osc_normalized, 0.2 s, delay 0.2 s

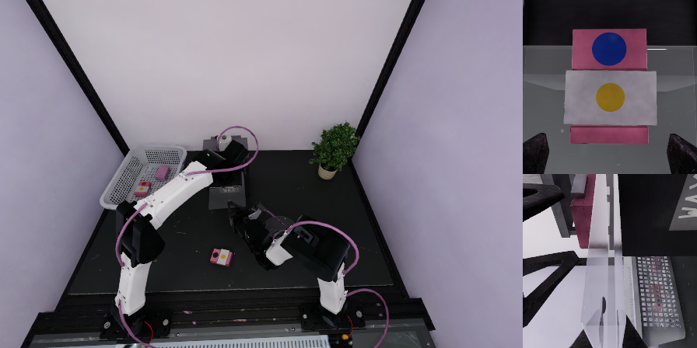R 341 24 149, 86 51 0, 0 0 -100, 8. L 421 39 194, 53 5 -85, 7 -100 -1, 66. Camera -113 -54 847, 65 -4 -76, -4 -100 2

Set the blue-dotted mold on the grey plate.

[0.103, -0.028, -0.045, -0.022, 0.022, -0.030, 0.93, -0.132, 0.056, 0.053, 0.041, 0.040, -0.223, -0.45]
